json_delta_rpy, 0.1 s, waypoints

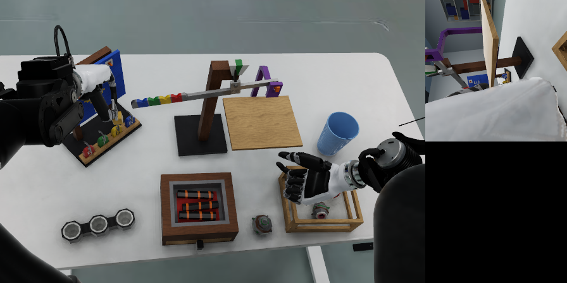R 410 -70 106, 80 55 -23, -22 -9 -97, 23, tips -45 124 183, -47 169 202, -49 123 148, -68 130 137, -88 137 128. L 478 273 191, -8 -55 -83, 99 1 -10, 23, tips 36 113 189, 39 174 200, 43 125 148, 65 130 140, 85 134 133. Camera 21 201 850, 50 -15 -86, -7 -99 13

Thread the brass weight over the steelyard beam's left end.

{"right": {"position": {"x": 0.5, "y": 0.4, "z": 0.9}, "rotation": {"roll": -0.2, "pitch": -0.1, "yaw": 0.3}, "grip": 0.30, "thumb": {"thumb_x": 0.0, "thumb_y": 0.6, "thumb_z": -0.3}, "index": {"index_x": -0.1, "index_y": -1.1, "index_z": -0.1}}, "left": {"position": {"x": 23.7, "y": -14.8, "z": -14.1}, "rotation": {"roll": 4.6, "pitch": 3.1, "yaw": -5.7}, "grip": 0.00, "index": {"index_x": 0.0, "index_y": -0.7, "index_z": -0.1}}}
